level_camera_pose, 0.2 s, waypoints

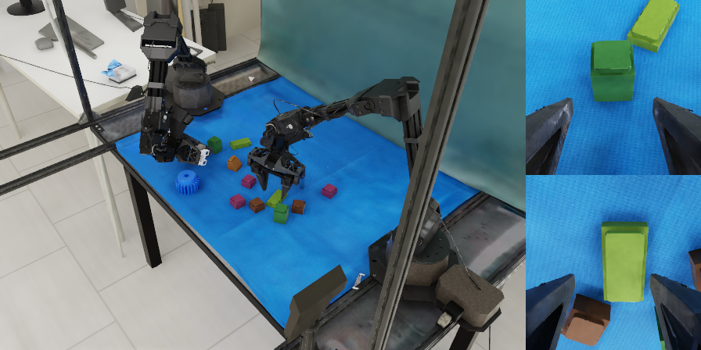R 29 857 961, -2 100 2, 85 3 -52, 52. L -180 851 1152, 59 44 68, 75 0 -66, 53. Camera 891, 0 64 77, 100 0 0
R507714490498600502585503448052 L455713538559544568575500434053

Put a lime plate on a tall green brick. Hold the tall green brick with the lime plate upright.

R509719489500600500585500448052 L458715541557543570577501436052
